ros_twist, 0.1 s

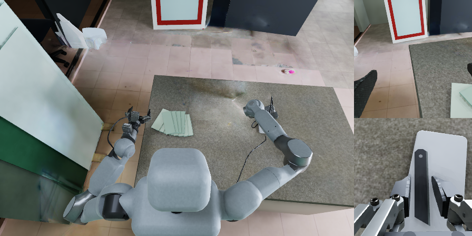R 540 -619 23, 5 -61 -79, -100 -8 0, 29. L 545 214 187, 96 -14 -25, -14 -99 -1, 100. Camera -100 9 1149, 52 -1 -86, 2 -100 2

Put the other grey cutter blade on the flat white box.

right_twist: {linear: {x: 0.000, y: 0.000, z: 0.000}, angular: {x: 0.00, y: 0.00, z: 0.00}}
right_gripper: {position: 0.030}
left_twist: {linear: {x: 0.000, y: 0.000, z: 0.000}, angular: {x: 0.00, y: 0.00, z: 0.00}}
left_gripper: {position: 0.100}
